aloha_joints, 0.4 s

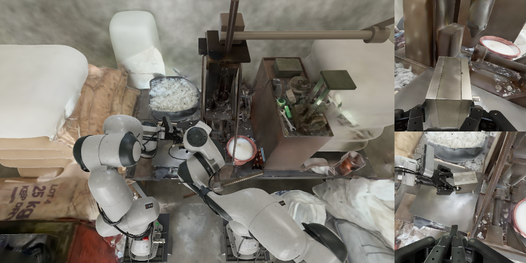R joints 19 -45 25 -150 7 129 27, 320 10 374, 41 7 -91, 17 -99 0, 1. L joints 18 15 -23 -137 -85 131 133, 515 57 150, 21 -83 -51, -93 -33 16, 61. Camera -171 -8 1266, 54 -1 -84, -1 -100 0
[0.312, 0.254, -0.397, -2.385, -1.488, 2.279, 2.318, 0.69, 0.338, -0.787, 0.441, -2.619, 0.117, 2.259, 0.478, 0.01]

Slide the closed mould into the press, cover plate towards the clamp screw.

[0.256, 0.294, -0.446, -2.321, -1.518, 2.305, 2.218, 0.23, 0.338, -0.787, 0.441, -2.619, 0.117, 2.259, 0.478, 0.00]
